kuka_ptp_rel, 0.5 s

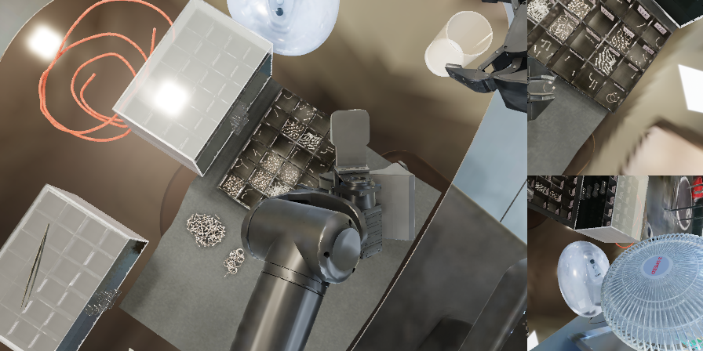R joints 81 -23 -23 -136 -26 4 5, 196 -349 234, 82 10 -56, 14 -99 4, 105. L joints -26 10 -82 -92 72 55 47, 211 -127 56, 20 -31 -93, -81 -58 2, 11. Camera 234 52 976, 9 -13 -99, -84 -55 0

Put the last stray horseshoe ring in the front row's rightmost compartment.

L: PTP_REL {A1 -1.79, A2 -5.97, A3 -3.16, A4 6.15, A5 -5.52, A6 -3.52, A7 -5.89}
L: GRIP(0.0)
